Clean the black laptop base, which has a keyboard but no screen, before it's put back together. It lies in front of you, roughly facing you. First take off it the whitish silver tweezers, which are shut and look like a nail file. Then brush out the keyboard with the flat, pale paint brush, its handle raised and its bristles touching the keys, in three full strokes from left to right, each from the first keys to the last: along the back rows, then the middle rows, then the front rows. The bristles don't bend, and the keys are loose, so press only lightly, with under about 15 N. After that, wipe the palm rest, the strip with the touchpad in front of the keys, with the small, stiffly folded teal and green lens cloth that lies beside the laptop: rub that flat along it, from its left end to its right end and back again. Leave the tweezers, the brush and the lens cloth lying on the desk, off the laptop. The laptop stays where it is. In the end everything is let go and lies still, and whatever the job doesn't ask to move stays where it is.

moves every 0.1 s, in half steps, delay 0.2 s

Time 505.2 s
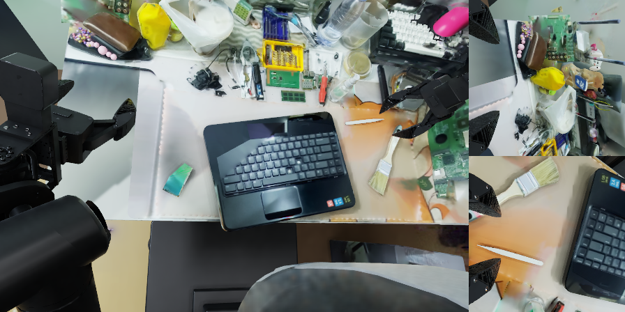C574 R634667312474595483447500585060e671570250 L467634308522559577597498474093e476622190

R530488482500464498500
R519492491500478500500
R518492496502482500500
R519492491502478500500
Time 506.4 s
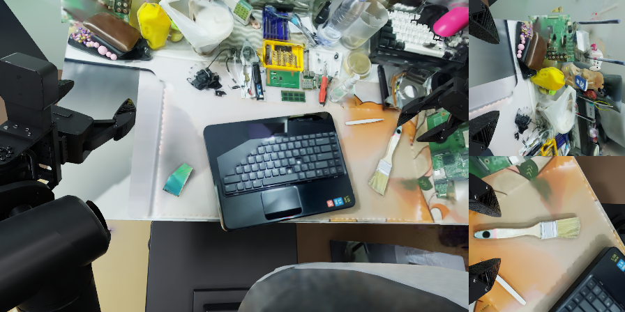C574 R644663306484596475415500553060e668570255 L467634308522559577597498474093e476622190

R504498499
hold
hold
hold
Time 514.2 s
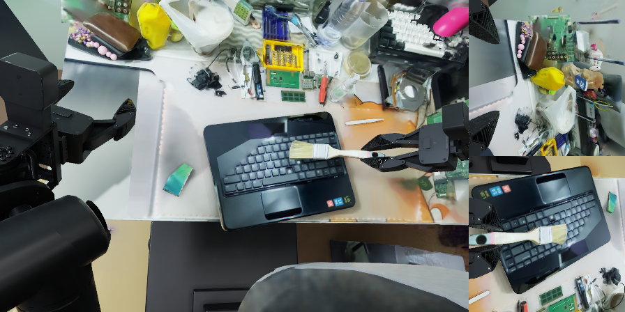C574 R600650288451587507516501599019e682561225 L467634308522559577597498474093e476622190

R425478528502474486500e444572594
R425480524502474486500e436556597
R422482522502474488500
R429484524502474486500
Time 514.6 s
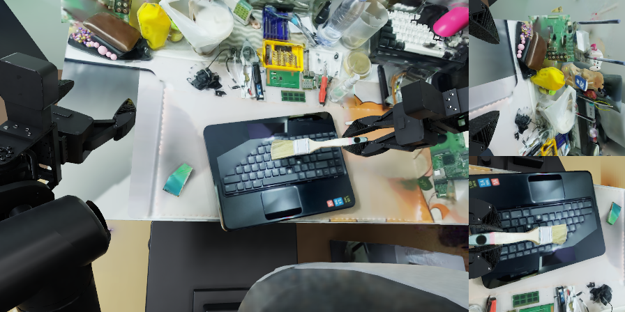C574 R587646293461592499499500600019e673575242 L467634308522559577597498474093e476622190

R435484525502474484500
R435484527504474483500
R435484527506476483500
R435486527506476483500
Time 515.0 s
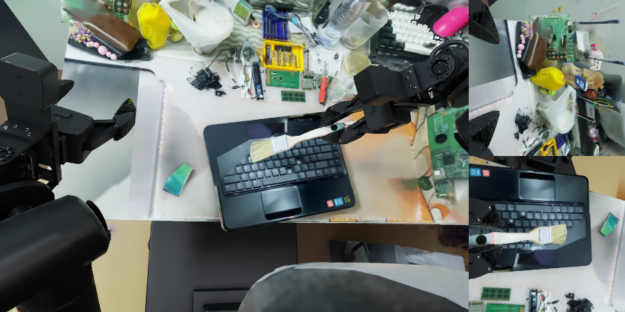C574 R571643298472596494478500598019e657577263 L467634308522559577597498474093e476622190

R437486527506474483500
R440500532508472483500
R440512534508472483500
R465514523504484487500
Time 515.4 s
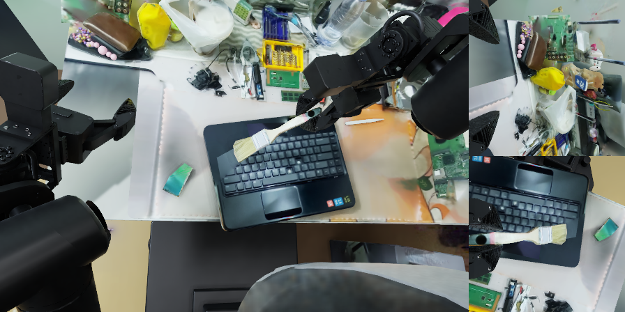C574 R559641302483598493463500593019e643573275 L467634308522559577597498474093e476622190

R496522513503494494500
R515534510
R542528511e532518482
R566512513e551510475
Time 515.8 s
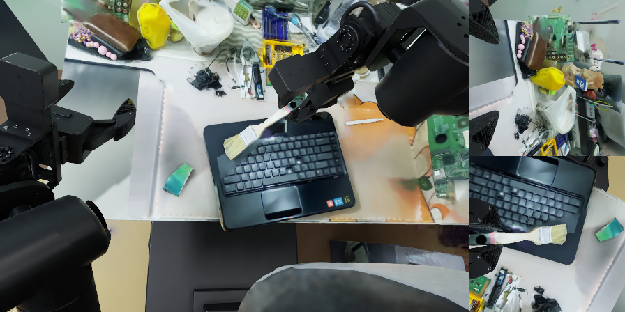C574 R553644306489599495454499589019e635570280 L467634308522559577597498474093e476622190

R562504512
R560500514
R566500513502500498500
R573500515
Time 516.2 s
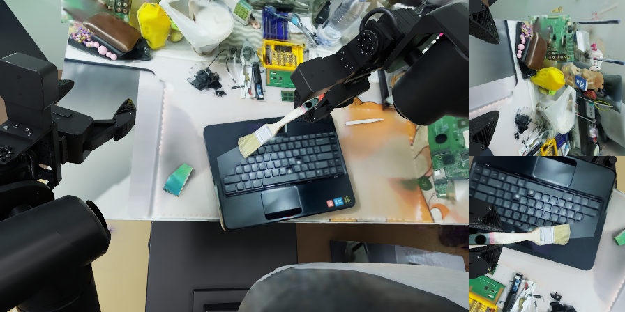C574 R564646309490599495454500589019e643571276 L467634308522559577597498474093e476622190

R571498515
R573498516
R571498517
R573500516501502496500
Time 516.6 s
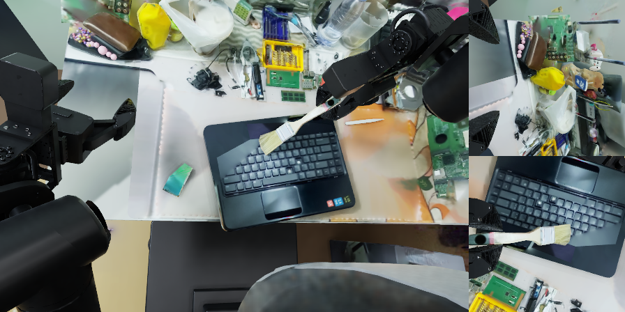C574 R580647311491599496453499588019e654569269 L467634308522559577597498474093e476622190

R575500516
R573500516e534500465
R575500516e534502465
R575502516
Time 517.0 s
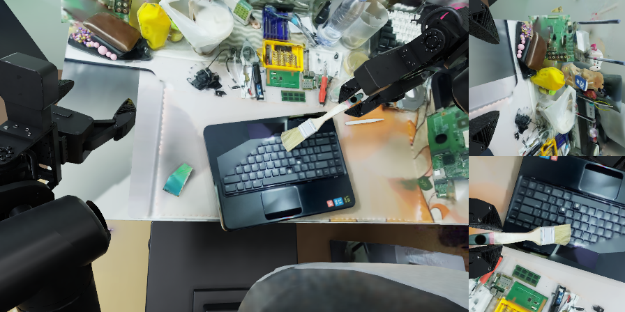C574 R594646314492600496453500588019e662567263 L467634308522559577597498474093e476622190

R573500516
R573500516500502498500
R575500516
R575500516502502498500
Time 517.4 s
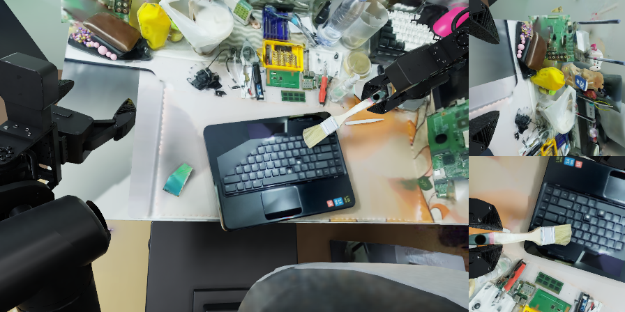C574 R607646317493600496453500588019e667566256 L467634308522559577597498474093e476622190

R575500518
R575498518
R565498518501502496500
R519476508
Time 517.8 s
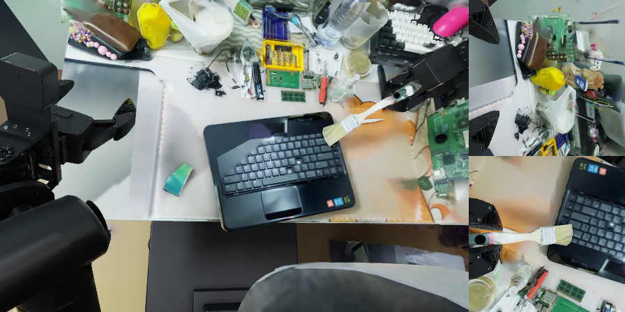C574 R620647319493600497453500588019e671564252 L467634308522559577597498474093e476622190

R480454499
R461440495e497498504
R461440495e495498509
R473466497
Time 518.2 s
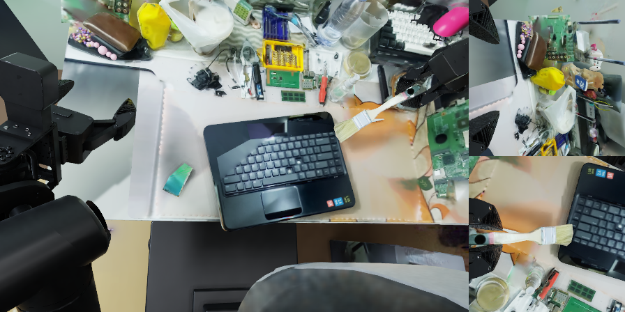C574 R623641320495600497454501589019e672563251 L467634308522559577597498474093e476622190

R490488501
hold
hold
hold
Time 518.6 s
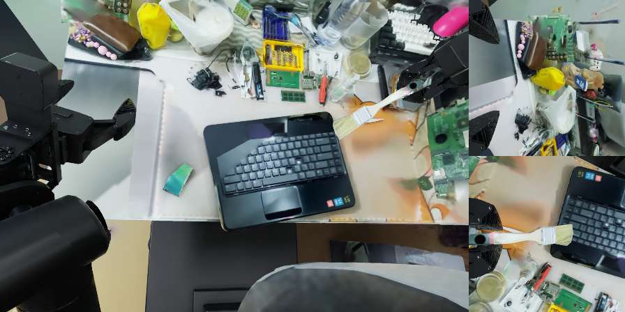C574 R619635320495600498454500589019e671563252 L467634308522559577597498474093e476622190

R470502490
R443504481
R437504478
R438508476
R436508474
R430508471
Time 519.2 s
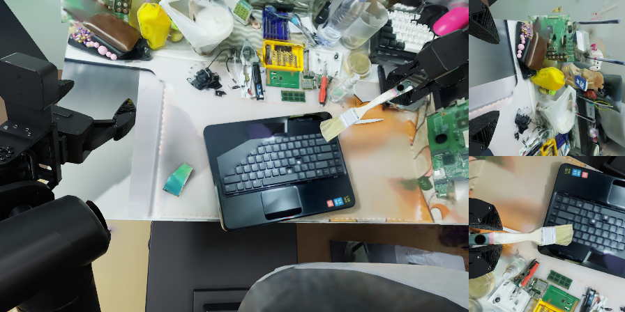C574 R609635317495600498455499589019e669564255 L467634308522559577597498474093e476622190

R430508473
R428508471
R430508471
R432508473
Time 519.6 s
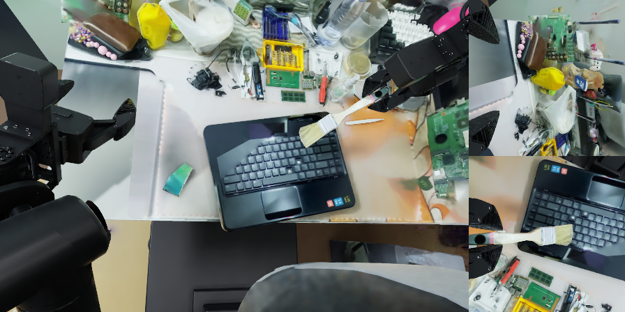C574 R594636312495600498455499589019e663566262 L467634308522559577597498474093e476622190

R430510473
R432508473e457500538
R432508471e455496538
R430506475
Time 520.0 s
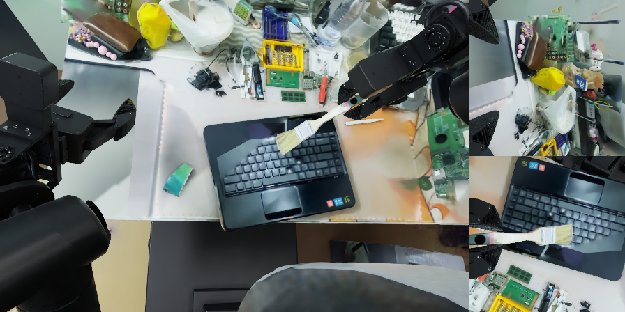C574 R582638307495600498455500589019e656569268 L467634308522559577597498474093e476622190

R430506475
R430506477
R430506477
R432506477
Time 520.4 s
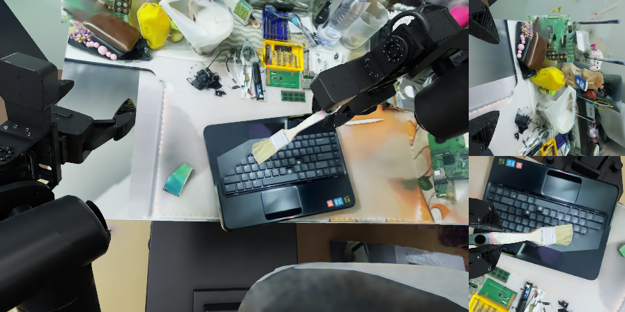C574 R566639302495600497454500589019e643570276 L467634308522559577597498474093e476622190

R435514478
R435524478
R445526481
R478534489e478512503
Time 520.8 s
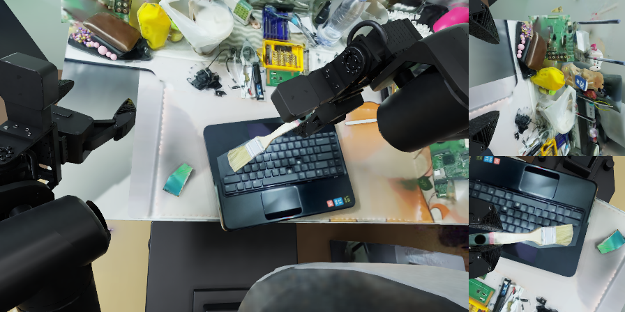C574 R554640298495600497454500589019e633571280 L467634308522559577597498474093e476622190

R504542501e505514493
R535530505
R554514509
R566504513
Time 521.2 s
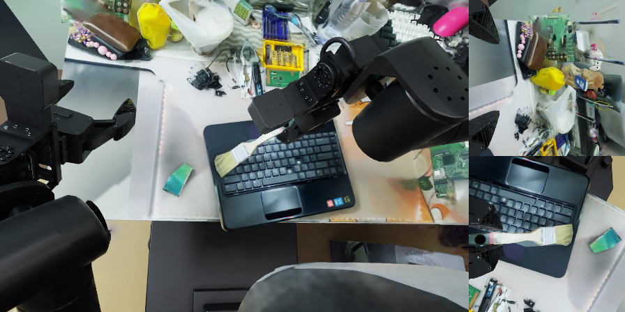C574 R550646296495600498453500588019e629574281 L467634308522559577597498474093e476622190

R571502515
R571500515
R570500513
R572500513502502498500
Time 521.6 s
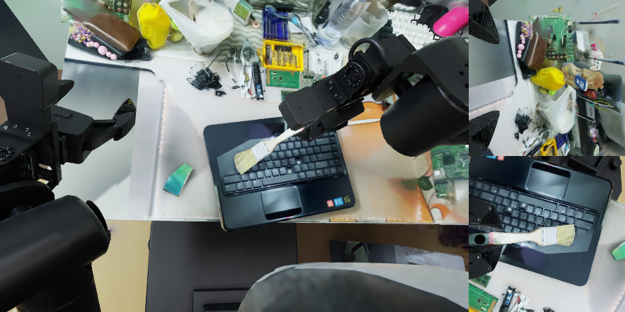C574 R565647300495600497454500589019e642573276 L467634308522559577597498474093e476622190

R570502513
R571500515
R575500516
R573500516
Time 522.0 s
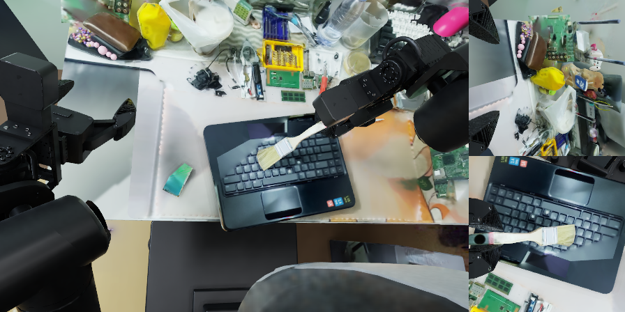C574 R577648302496600498454500589019e652571270 L467634308522559577597498474093e476622190

R571500517502500498500
R573500518
R573500516
R575500516
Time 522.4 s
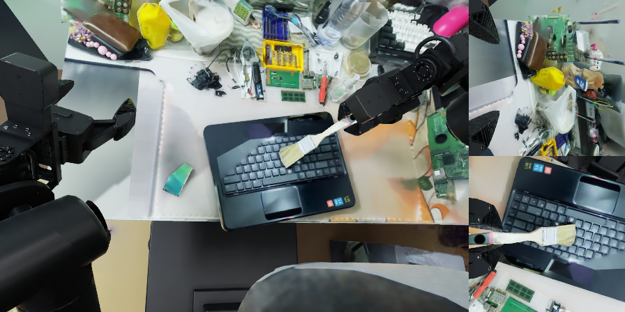C574 R593647305497600498453500588019e663567261 L467634308522559577597498474093e476622190

R575500518e535498457
R573500518502504498500e529498460
R575502516
R575500516
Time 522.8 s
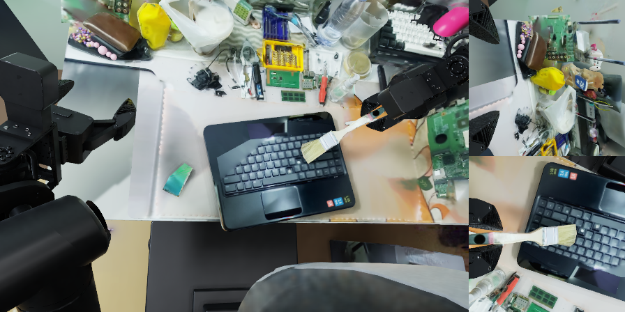C574 R607647308497600499454500589019e670565253 L467634308522559577597498474093e476622190

R575500516502502498500
R575500516
R575500516
R565500516
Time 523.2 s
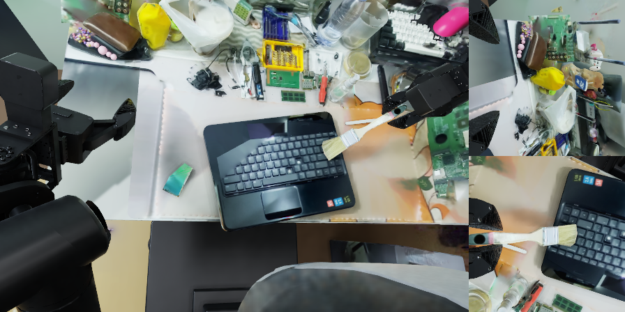C574 R619648310498600499453500588019e674563247 L467634308522559577597498474093e476622190

R519476508
R482454498
R461442495
R459442495
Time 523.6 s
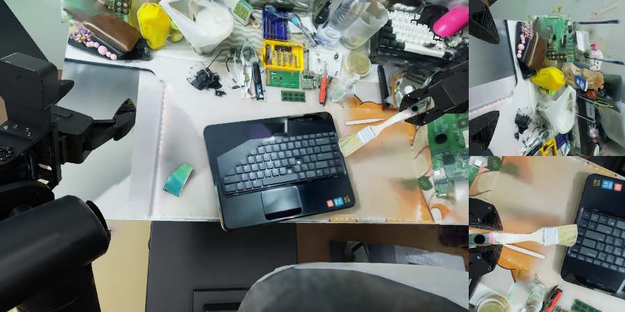C574 R627644311499600499455500589019e676561244 L467634308522559577597498474093e476622190

R475464497
R490486501e498508502
Re500510500
hold
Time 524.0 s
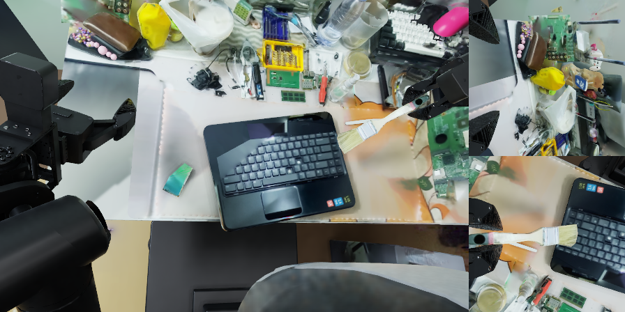C574 R622636311498600500454500589019e676560245 L467634308522559577597498474093e476622190

hold
hold
R472504490
R443506481
R436506474
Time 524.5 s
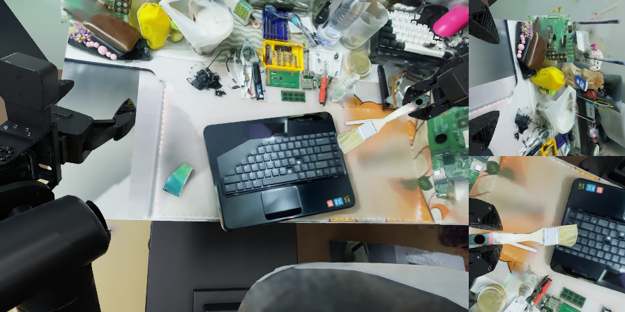C574 R621636311498600500455499589019e675561245 L467634308522559577597498474093e476622190

R438506474
R436508474
R428508471
R430508471
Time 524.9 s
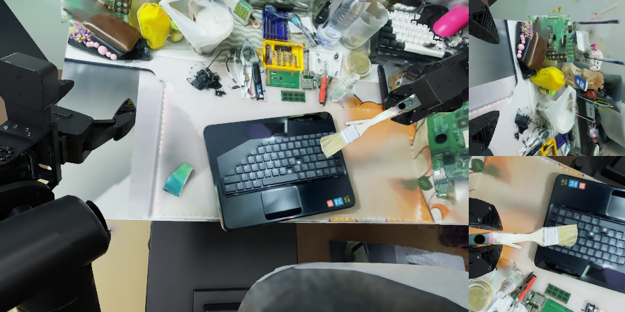C574 R607637307498600500455499589019e671564251 L467634308522559577597498474093e476622190

R430508473
R430508473
R430508471
R430508471
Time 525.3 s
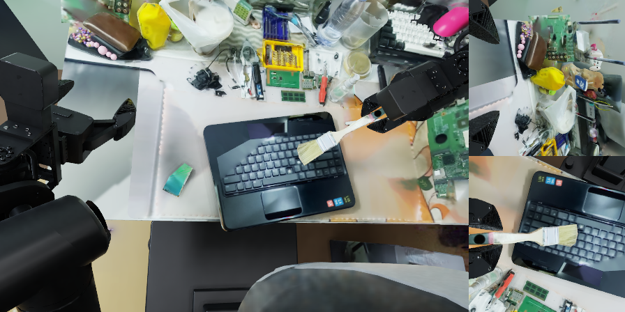C574 R594638302498600500455499589019e664567260 L467634308522559577597498474093e476622190

R432506473e446498552
R430506473e442492552
R430504475
R430504475
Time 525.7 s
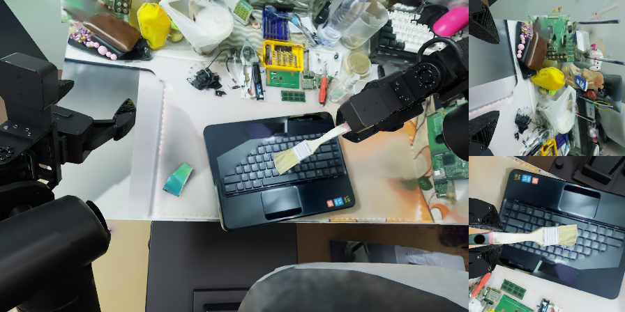C574 R580639297498600500455500589019e654569269 L467634308522559577597498474093e476622190

R430506475
R430506475
R432506475
R435514478e425504530
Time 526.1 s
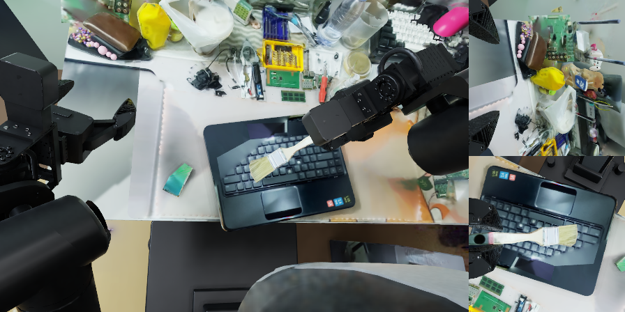C574 R567640292498600500454500589019e643570276 L467634308522559577597498474093e476622190

R437524478e425508524
R447524481
R477532491
R504542499
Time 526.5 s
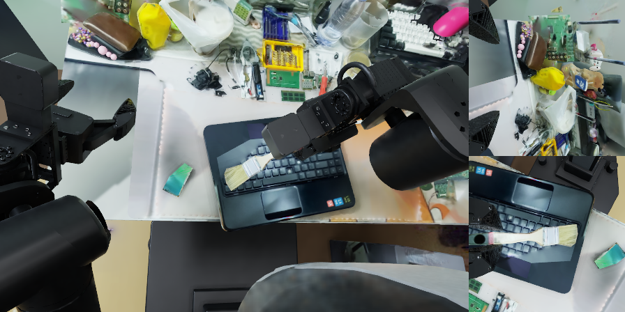C574 R554643288498600500454499589019e630571281 L467634308522559577597498474093e476622190

R533530506500500498500
R552512509
R566502513
R573500516502502498500
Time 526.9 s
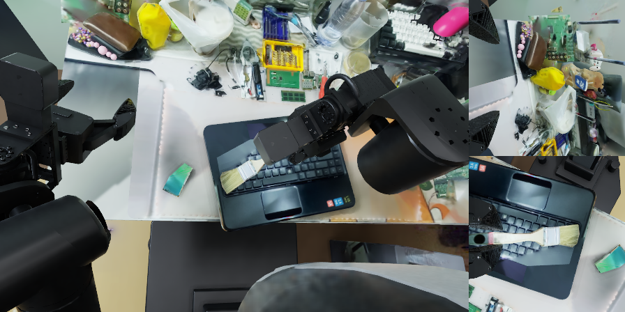C574 R557649288499600499453500588019e632574280 L467634308522559577597498474093e476622190

R571500515
R569500515
R573500516
R573500516
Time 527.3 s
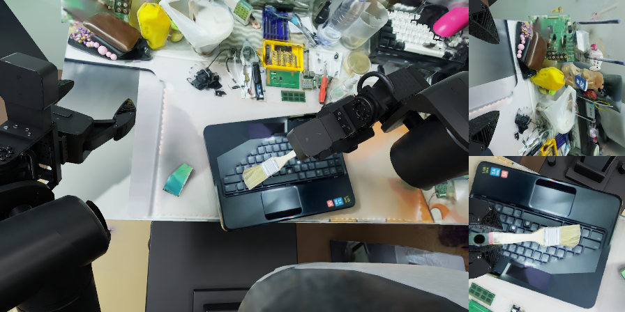C574 R570649290500600500454500589019e644571275 L467634308522559577597498474093e476622190

R573498515502502498500
R573498515
R571500515e554496450
R573500515e553498446
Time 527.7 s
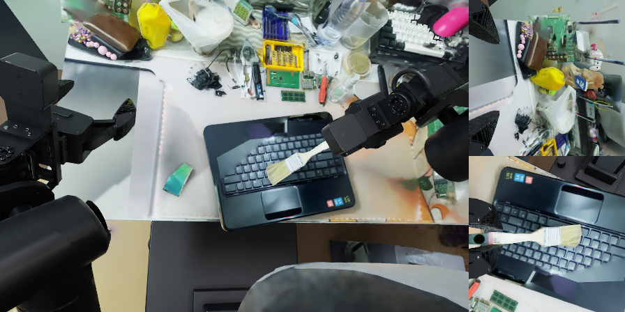C574 R584649293501600501454500589019e657569267 L467634308522559577597498474093e476622190

R573502515
R573500516500502498500
R573500516
R575500518502502498500
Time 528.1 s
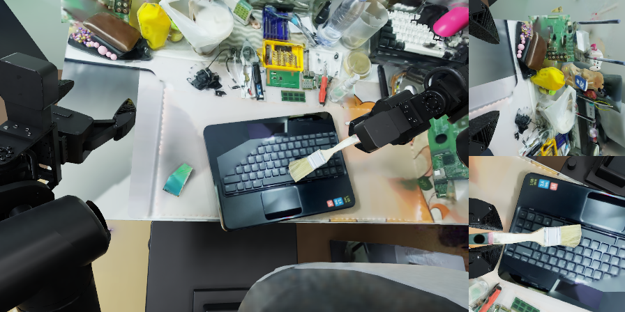C574 R599649296501600501453500588019e668566255 L467634308522559577597498474093e476622190

R575500520
R573498518
R575498518
R575498518502504498500
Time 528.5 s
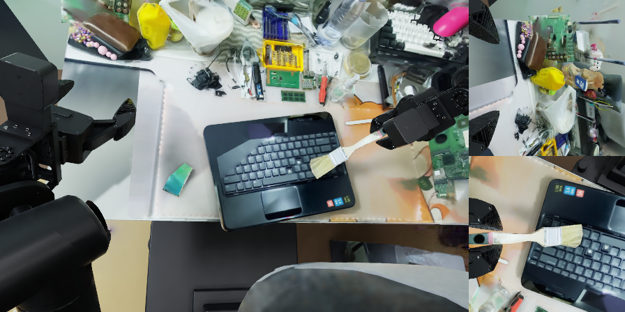C574 R612649298502600501452500588019e674563247 L467634308522559577597498474093e476622190

R575498518
R573498518
R565498516
R538476509
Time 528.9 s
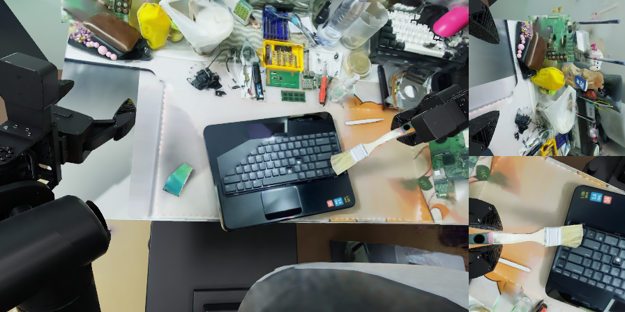C574 R627649302503600501453500588019e678560239 L467634308522559577597498474093e476622190

R513454504
R501440506
R499440504
R501464504e503502492
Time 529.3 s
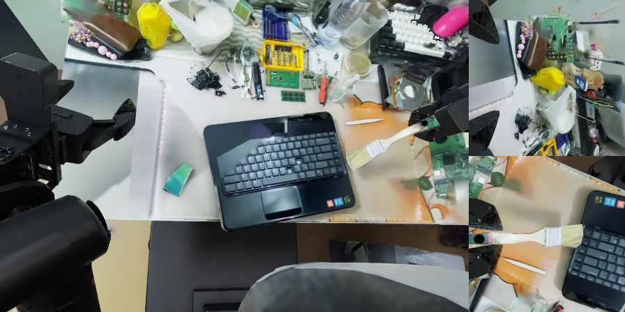C574 R632642303503600501454501589019e680558235 L467634308522559577597498474093e476622190

R500486502e501506496
hold
hold
hold
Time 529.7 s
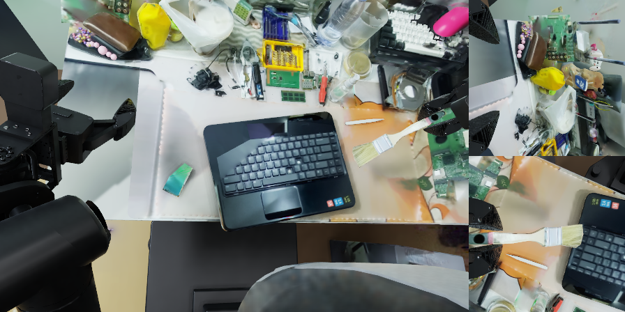C574 R632638303503600502454500589019e680557234 L467634308522559577597498474093e476622190

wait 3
R509516493497512506500 L503504496500500500478
R518530485494524515500 L507506491500500500478
R528540482492532519500 L516514482498500500481
R530542480492532519500 L521518477496502501492
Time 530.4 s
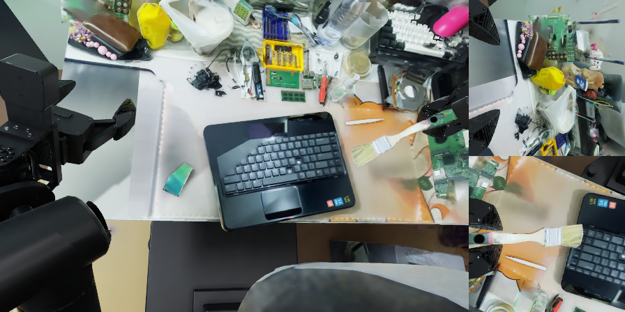C574 R632639302500600501458499591019e681557233 L467635308522559577597498474084e477622189

R529544478493532521500 L530526468
R531544478493532521500 L531530464496502503500e518478441
R533546477495534521500 L538536455e517470431
R531546478495534521500 L540534452494502503500
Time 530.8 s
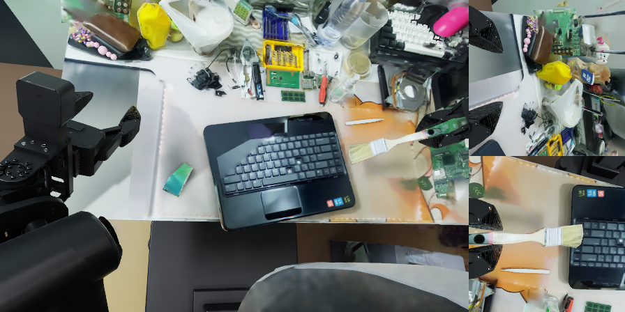C574 R638648298482598498482499598019e682556225 L472639302522561576596498473070e481619181

R531548476497532521500 L541540448494502501500
R531548478499532522500 L546538449494504501500
R531552476499534522500 L543542448494502501500e505448431
R535556475499534520500 L544538450494502501500e493444434
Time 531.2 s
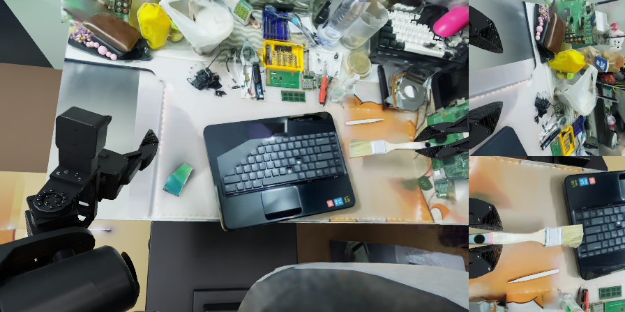C574 R642655295468595502502498600019e683555220 L479645295522563574596500472070e484614170

R533560475501532520500 L541540446492504501500
R533564475503532520500 L542536452494504501500
R525562478502524514500 L539534457
R520560481499514506500 L537534457496502501500e475448461
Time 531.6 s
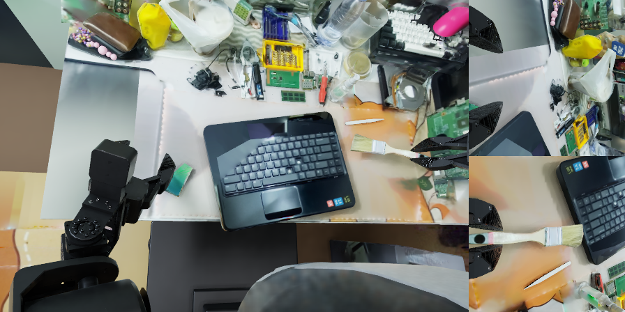C574 R647667292453587515527498596019e684556216 L488653285522566572595500470070e485603157

R505542491 L533532459494502501500e458452469
R503528496 L531530460494504501500
R502514500500500500524 L528524468
R502506500500500500524 L524524471496502501500e468472488
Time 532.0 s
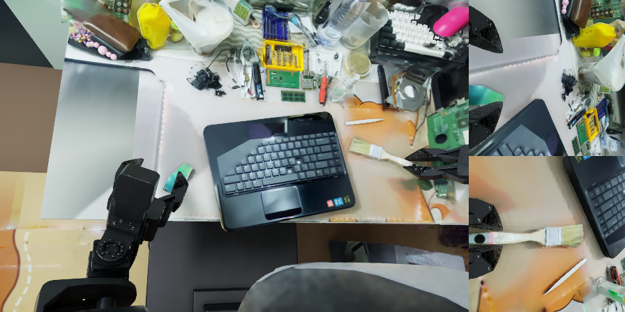C574 R649675290452586517533499595019e683558217 L493658278522567571595500470070e482595151

R504474497498500500520 L519518477e455476496
R507444495498500500508 L518514481
R506448503 L510510487
R512448500504502499521 L507508491e466490505
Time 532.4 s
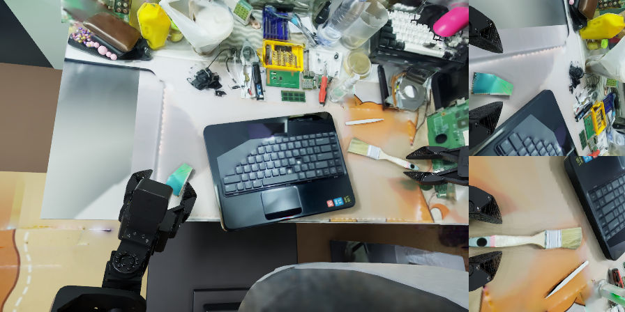C574 R650673288451586516532501595040e683557216 L497661274522568570595500469070e477590149

R519446489502502500521 L505504493e457490508
R523444493502502500517 L507506493498502500500
R516456496500500500507e500472482 L505506493
R512466496e499476490 L503504496e475494507
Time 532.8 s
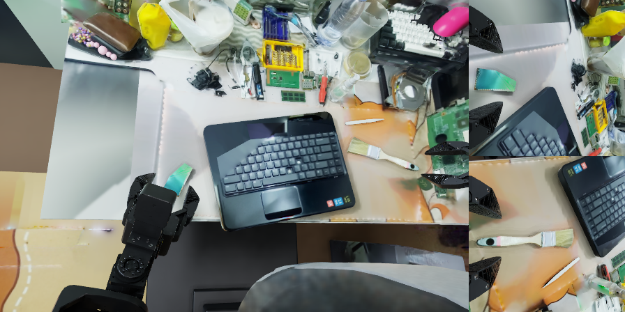C574 R653662287452586517533500594058e684552210 L498662272522568569595500469070e472587149

R511474492 L502502498e469494508
R509480493 L501502496
R506482497
R504486499
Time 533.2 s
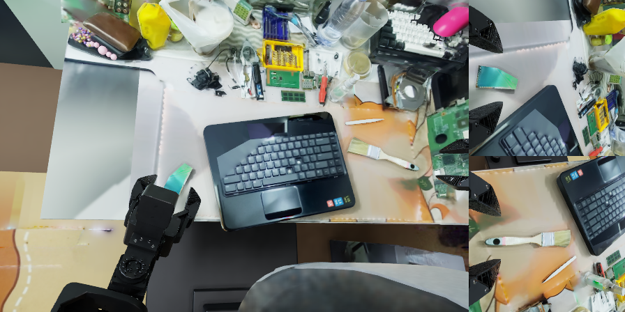C574 R656655286452586517533500594062e684547206 L499663272523569569595500469070e468586150

R504486499 L502502500e477496507
R504486499 Le473496510
R504486499
R504488501 L502500498
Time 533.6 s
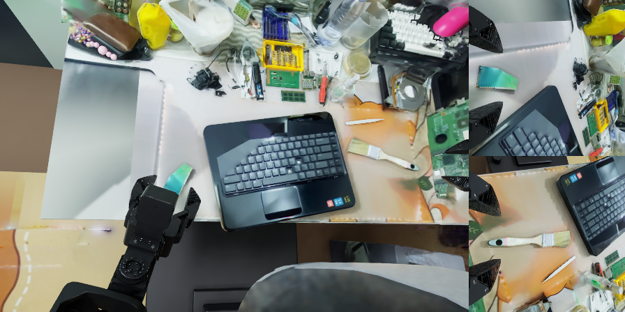C574 R657653285452586516533500594062e683546205 L499663272523569569595500469070e467586150

R502490502
R500494502
hold
Le485498506
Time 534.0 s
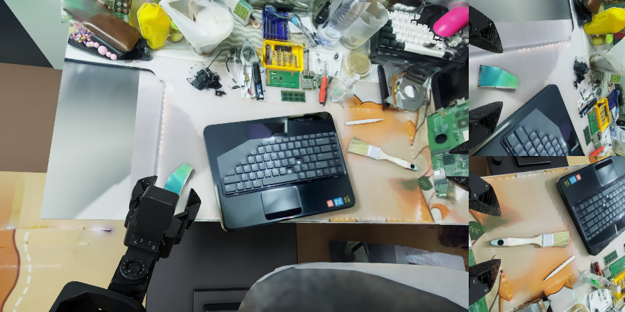C574 R657651285452586517533500594062e683545204 L499663271523569569595500469070e466586151

Le485498506
hold
hold
hold
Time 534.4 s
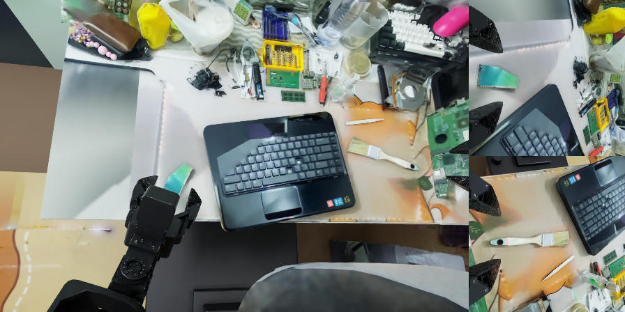C574 R657651285452586517533500594062e683545204 L499663271523569569595500469070e464586152

L498528500498500500494
L498554500498500502494
L498564500498502502488
L502558500500502500488
L500542500500500500490
